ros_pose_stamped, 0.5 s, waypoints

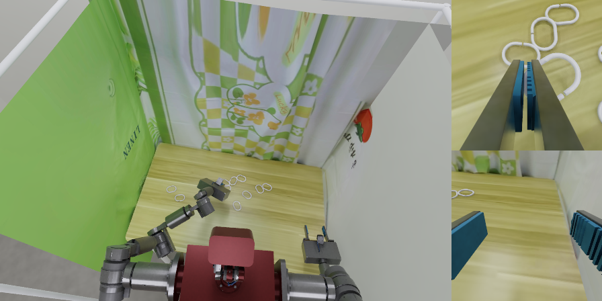R 286 -397 115, 93 -1 -37, 1 -100 5, 74. L 501 57 61, 55 -28 -79, -45 -90 1, 3. Camera -97 14 1341, 54 3 -84, 7 -100 1
right_pose: {position: {x: 0.2861, y: -0.3965, z: 0.1147}, orientation: {x: 0.828, y: 0.016, z: 0.560, w: 0.018}}
right_gripper: {position: 0.0740}
left_pose: {position: {x: 0.5015, y: 0.0572, z: 0.0609}, orientation: {x: 0.921, y: -0.214, z: 0.315, w: 0.080}}
left_gripper: {position: 0.0026}

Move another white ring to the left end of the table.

right_pose: {position: {x: 0.2862, y: -0.3965, z: 0.1148}, orientation: {x: 0.828, y: 0.016, z: 0.560, w: 0.018}}
left_pose: {position: {x: 0.5160, y: 0.1187, z: 0.0534}, orientation: {x: 0.936, y: -0.149, z: 0.313, w: 0.059}}
left_gripper: {position: 0.0000}
